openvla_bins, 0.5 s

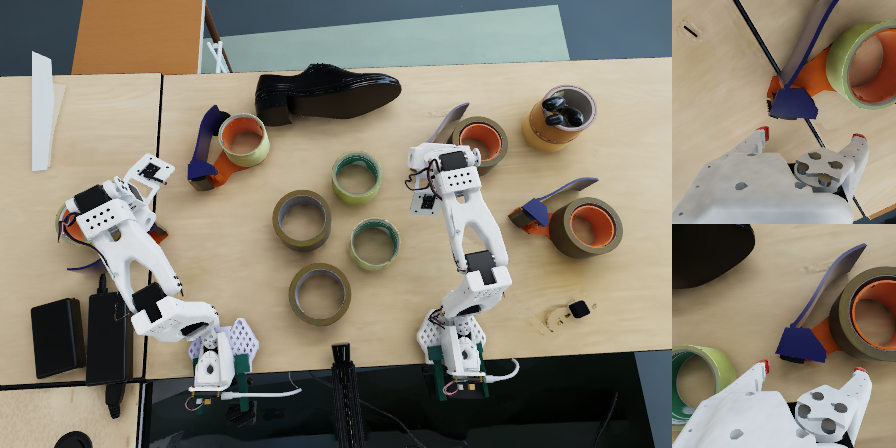R 154 -114 668, -3 -21 98, 100 8 5, 68. L -312 -10 618, -11 15 98, -88 -46 -3, 67. Camera 696, 2 -26 -96

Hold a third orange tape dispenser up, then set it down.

128 128 127 131 127 128 151 128 135 153 97 146 121 151
